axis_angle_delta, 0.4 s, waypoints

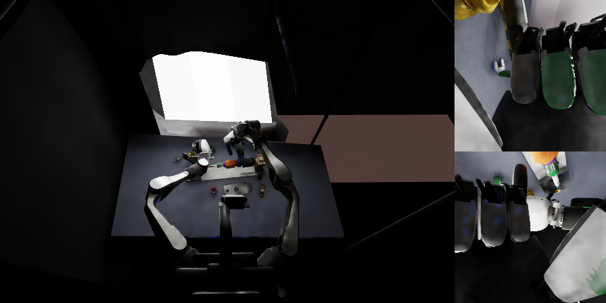R 518 -35 166, -67 16 -72, -70 -46 55, 92, tips 25 134 70, 27 14 79, 19 75 5, 35 73 -7, 50 72 -24. L 595 221 60, 14 39 -91, 94 -33 1, 53, tips 37 -117 67, 38 -40 71, 19 -76 8, 34 -74 -5, 46 -74 -24. Camera -182 24 1294, 54 -1 -84, 0 -100 1

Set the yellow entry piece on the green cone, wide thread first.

right position: 0.0 0.0 0.0; gripper: 9.5; thumb: 0.0 -0.1 0.0; index: 0.0 0.0 0.0; ring: 0.0 0.0 0.0
left position: -0.1 0.0 -3.1; rotation: 0.62 0.04 -0.79 1.3; gripper: 5.9; thumb: 0.0 0.1 0.0; index: 0.0 -0.1 0.0; little: 0.0 0.0 0.0
